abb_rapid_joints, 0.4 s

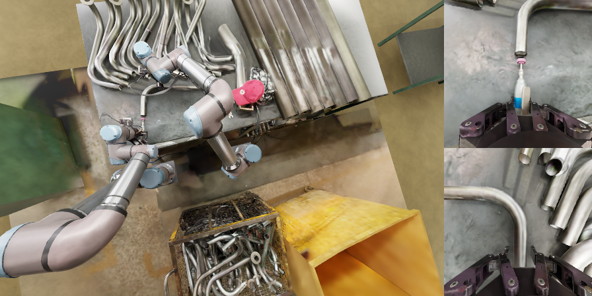R joints 117 -45 67 -112 -90 129, 621 163 53, 0 0 -100, 98 -20 0, 52. L joints 79 -106 154 -149 -90 181, 309 375 36, 17 -4 -99, -19 -98 1, 32. Camera 37 -23 992, 5 -12 -99, -24 -97 11
T_ROB_R: MoveAbsJ [116.8,-45.2,67.1,-112.2,-89.7,129.3], vmax, fine, tool0;
T_ROB_R: g_MoveTo 52.0;
T_ROB_L: MoveAbsJ [78.7,-105.6,154.2,-148.9,-90.3,180.6], vmax, fine, tool0;
T_ROB_L: g_MoveTo 32.5;

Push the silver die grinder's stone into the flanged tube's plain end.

T_ROB_R: MoveAbsJ [116.8,-44.7,68.0,-113.6,-89.7,129.2], vmax, fine, tool0;
T_ROB_R: g_MoveTo 52.3;
T_ROB_L: MoveAbsJ [78.6,-104.0,153.8,-150.2,-90.2,180.1], vmax, fine, tool0;
T_ROB_L: g_MoveTo 0.0;
